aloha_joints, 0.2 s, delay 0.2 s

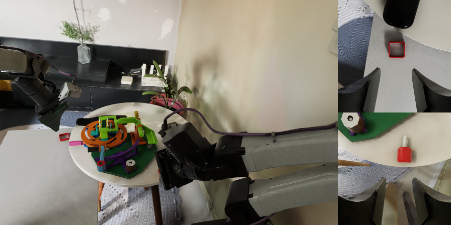R joints 57 46 14 -16 28 27, 168 -171 45, 72 24 -66, 32 -95 1, 43. L joints -11 134 107 -50 26 62, 472 171 25, 13 -47 -87, -97 -24 -1, 51. Camera -269 -20 560, 80 -24 -55, -21 -97 11
[-0.191, 2.334, 1.875, -0.872, 0.456, 1.085, 0.59, 0.998, 0.803, 0.249, -0.286, 0.492, 0.471, 0.49]

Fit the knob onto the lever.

[-0.191, 2.334, 1.875, -0.872, 0.456, 1.085, 0.60, 1.002, 0.797, 0.229, -0.253, 0.563, 0.496, 0.50]
